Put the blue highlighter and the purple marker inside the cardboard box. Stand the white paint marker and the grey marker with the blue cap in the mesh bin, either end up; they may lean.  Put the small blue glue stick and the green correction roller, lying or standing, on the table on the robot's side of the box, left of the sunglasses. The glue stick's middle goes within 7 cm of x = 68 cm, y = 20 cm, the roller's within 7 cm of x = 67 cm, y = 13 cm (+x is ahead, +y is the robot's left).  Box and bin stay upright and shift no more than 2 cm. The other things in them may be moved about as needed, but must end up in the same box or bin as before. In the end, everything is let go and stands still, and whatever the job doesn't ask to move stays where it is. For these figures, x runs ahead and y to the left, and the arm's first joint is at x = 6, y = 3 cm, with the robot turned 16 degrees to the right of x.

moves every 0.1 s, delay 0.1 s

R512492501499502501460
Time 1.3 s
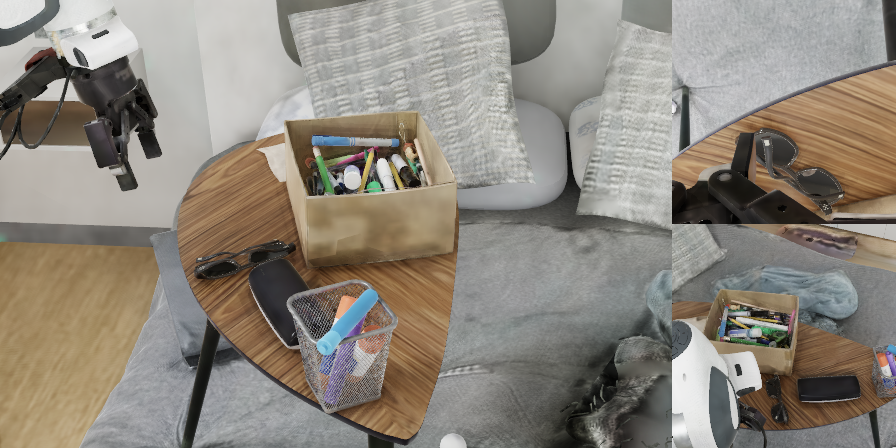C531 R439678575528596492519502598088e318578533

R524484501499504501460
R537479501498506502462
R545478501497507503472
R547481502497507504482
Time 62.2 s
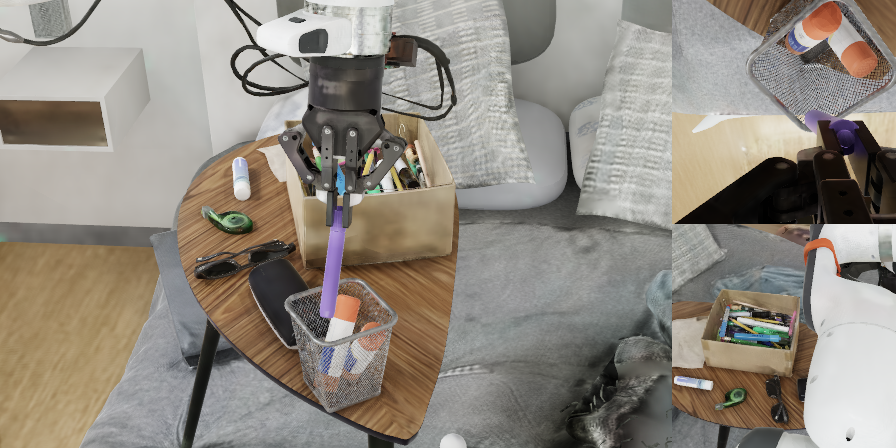C531 R502651504495597476598500480012e388605521

R504502499
R502499499
R501496499
R500496500
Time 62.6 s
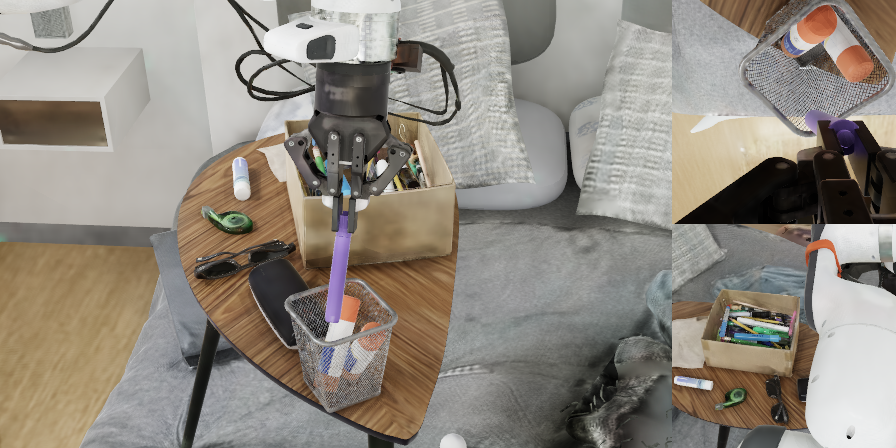C531 R503653503495597476598501481012e389607521

R499498501
R499500501
hold
hold
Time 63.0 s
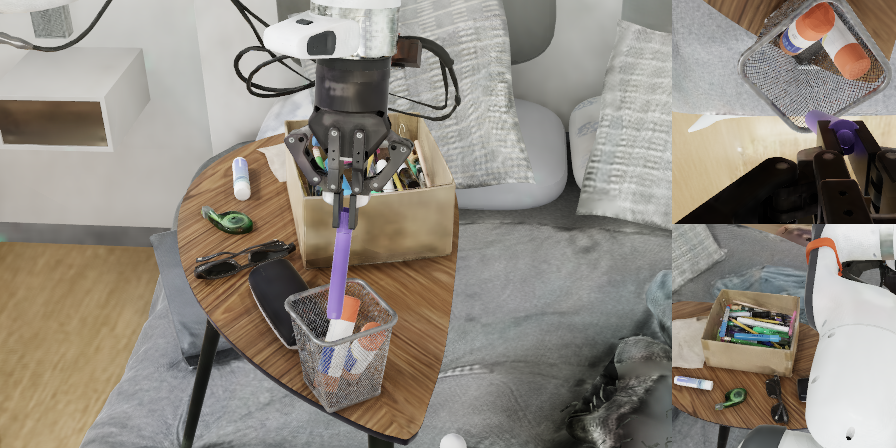C531 R503652503495597476598501482012e389607521

hold
R498493513498500499490
R496485526496500498490
R495482538494500496490
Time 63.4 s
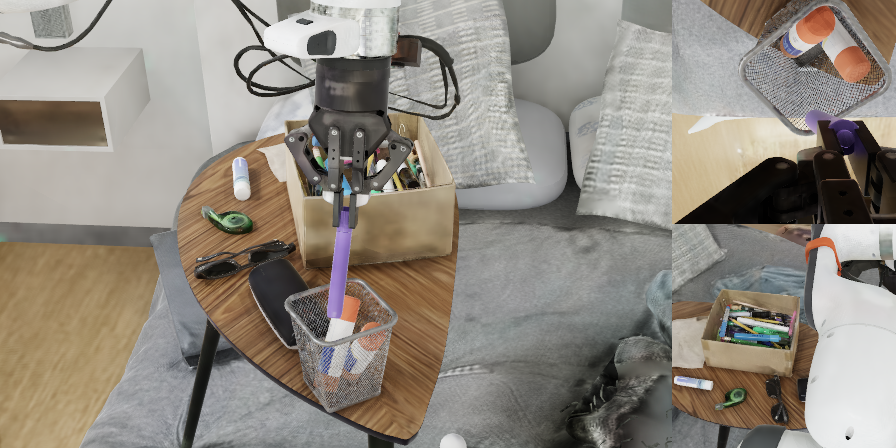C531 R504651506495597476599501483012e389606523

R492481544493501495490
R489482544491502495490
R488486542491502495490
R488489540491502495490
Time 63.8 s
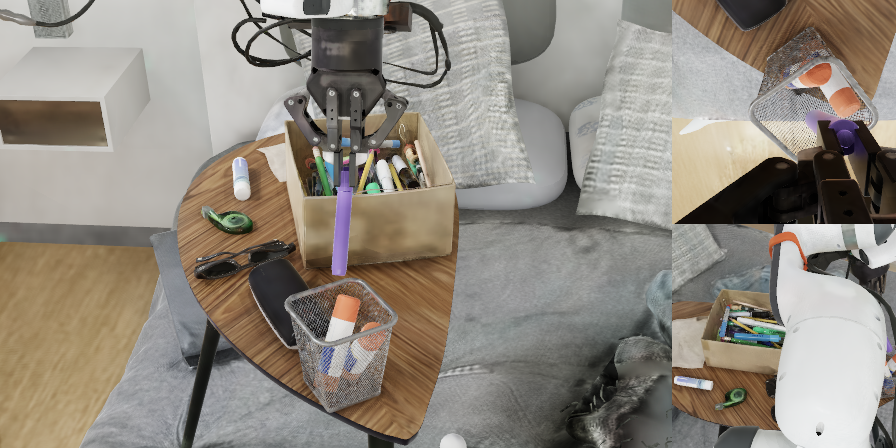C531 R503647520499596472599497485012e387605528

R488492539491502494490
R491494525493503495490
R492496526493502495490
R493497529493502494490
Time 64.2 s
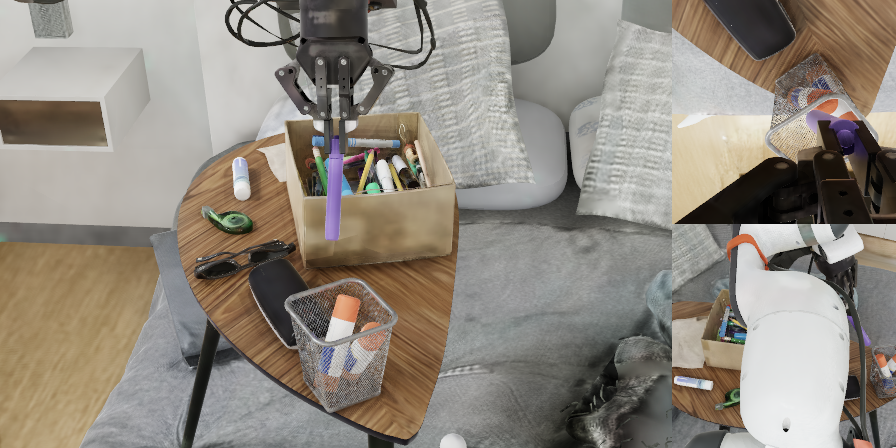C531 R501645533502594466599493485012e385602534

R493497535492502493490
R494497528493502494490
R494498531493501494490
R494498532493501493490
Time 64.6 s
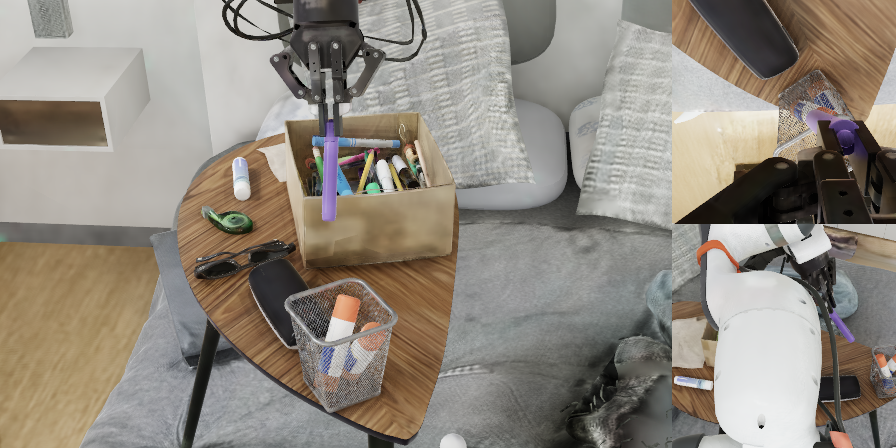C531 R499645543504592461598489485012e383602539

R494499537493501493490
R495499528494501494490
R495502530494501494490
R496504532493502494490
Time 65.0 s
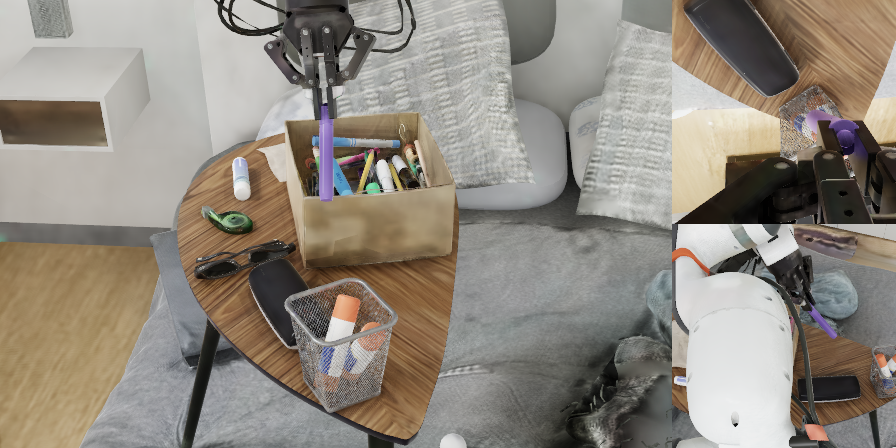C531 R498645555508589456598485487012e382602544

R496507538493502493490
R497506529494502494490
R497509531494502494490
R498511531493502494490
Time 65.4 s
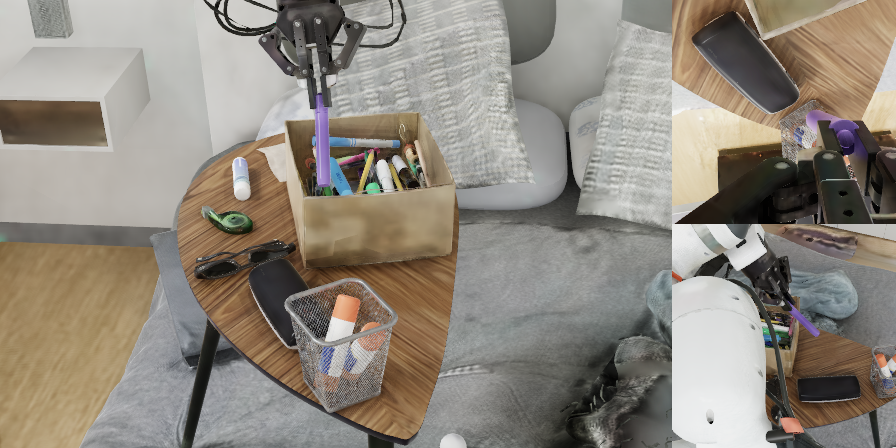C531 R496647566512587452597480488012e381603549

R498513536493502494490
R499510528494501495490
R500513529494501494490
R501516529494502494490
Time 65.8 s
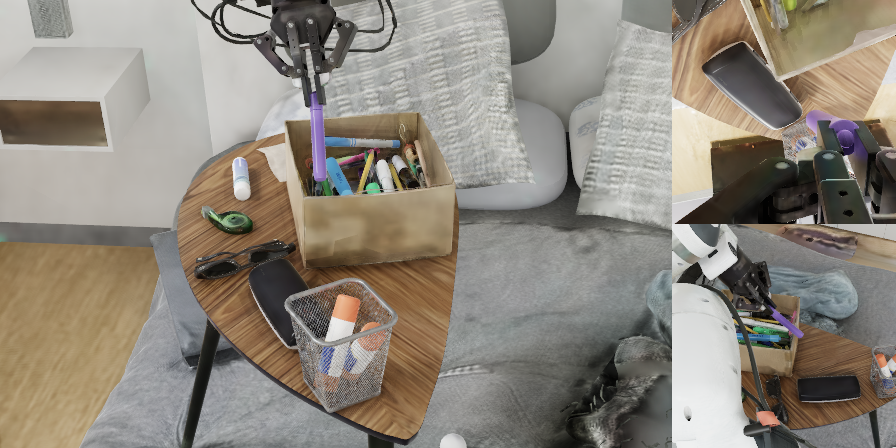C531 R494652576515583447597477490012e381606554

R501521533494502493490
R502516525495502494490
R503521522494502494490
R504526519494502493490
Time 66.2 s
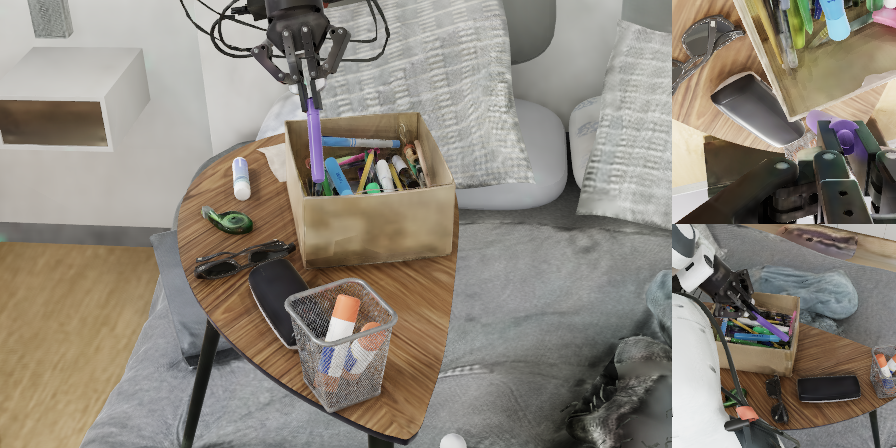C531 R493659585517580443596473492012e381610559

R504530519494502493490
R505524515495501493490
R506523511496500493490
R507520506497500494490
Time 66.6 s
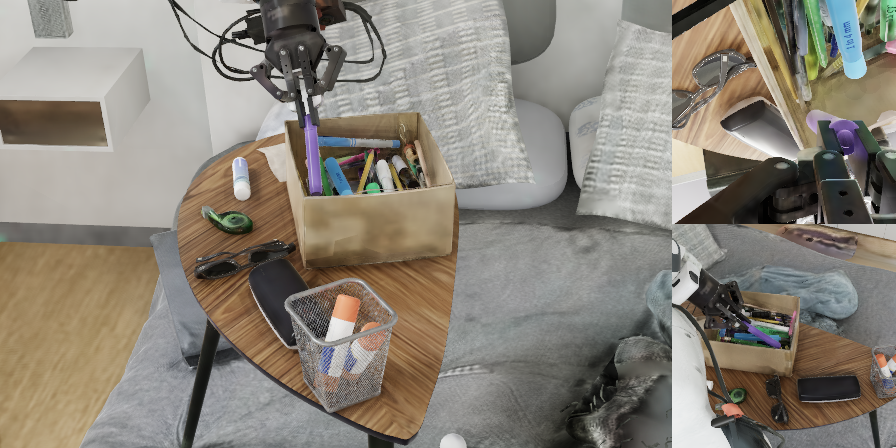C531 R492666590518577438595471492012e382613563

R507519503498500494490
R507517501498500494490
R507515501498499494490
R506513502498499494490
